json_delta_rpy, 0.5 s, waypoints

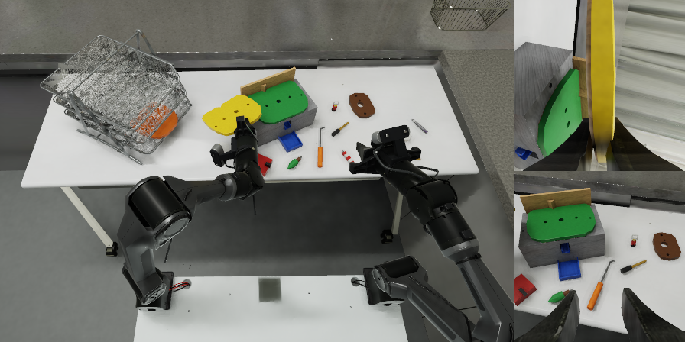R 261 -228 285, 85 20 -48, 23 -97 1, 32. L 402 58 187, 97 2 -22, 22 17 96, 12. Camera -141 47 895, 49 -2 -87, -3 -100 1

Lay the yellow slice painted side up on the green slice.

{"right": {"position": {"x": 0.0, "y": -0.2, "z": 0.1}, "rotation": {"roll": 0.1, "pitch": 0.0, "yaw": 0.0}, "grip": 0.33}, "left": {"position": {"x": 36.6, "y": -125.7, "z": -3.9}, "rotation": {"roll": 8.1, "pitch": -7.1, "yaw": -14.4}, "grip": 0.00}}
